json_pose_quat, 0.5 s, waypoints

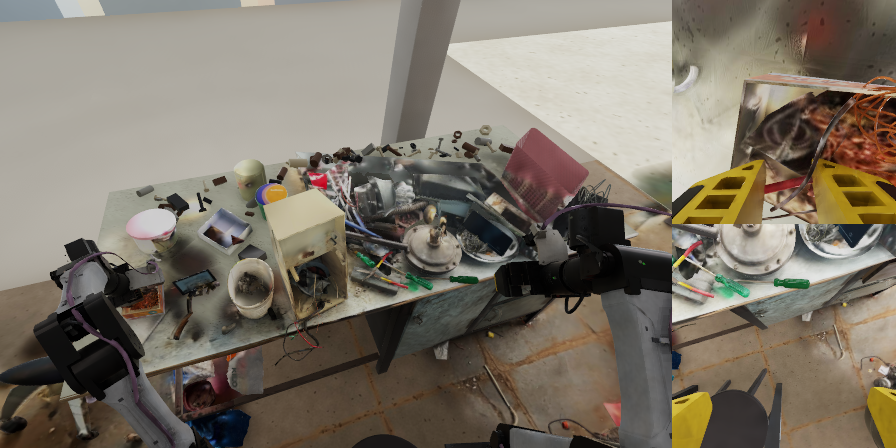R 273 -354 302, 47 -1 -88, 1 -100 1, 94. L 415 587 67, 40 4 -92, -83 -41 -38, 27. Camera -61 63 856, 67 -4 -74, -4 -100 2
{"right": {"position": [0.273, -0.354, 0.302], "rotation": [0.006, 0.970, 0.005, 0.243], "gripper": 0.094}, "left": {"position": [0.415, 0.587, 0.067], "rotation": [0.126, -0.823, 0.530, -0.162], "gripper": 0.027}}

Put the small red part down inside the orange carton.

{"left": {"position": [0.420, 0.596, 0.054], "rotation": [0.151, -0.818, 0.529, -0.166], "gripper": 0.023}}
